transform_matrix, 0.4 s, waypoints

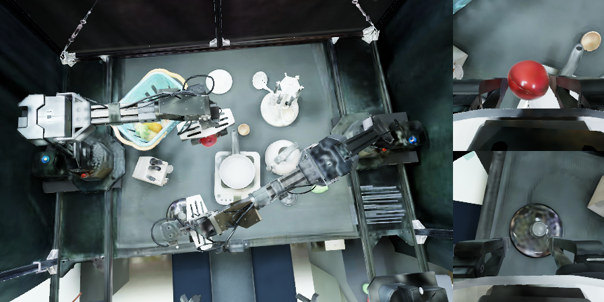R -225 144 81, 2 47 -88, 98 15 10, 51. L 14 62 173, 1 3 -100, 25 -97 -3, 50. Camera -213 21 964, 23 -1 -97, -8 -100 -1
right matrix: -0.177 0.984 0.020 -0.225 0.872 0.147 0.467 0.144 0.457 0.100 -0.884 0.081; gripper: 0.051
left matrix: 0.968 0.250 0.013 0.014 0.250 -0.968 0.035 0.062 0.021 -0.030 -0.999 0.173; gripper: 0.050

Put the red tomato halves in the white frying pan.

right matrix: -0.176 0.984 0.019 -0.225 0.872 0.147 0.467 0.144 0.457 0.099 -0.884 0.081; gripper: 0.052
left matrix: 1.000 0.012 -0.004 -0.053 0.012 -1.000 0.005 -0.013 -0.004 -0.005 -1.000 0.124; gripper: 0.008
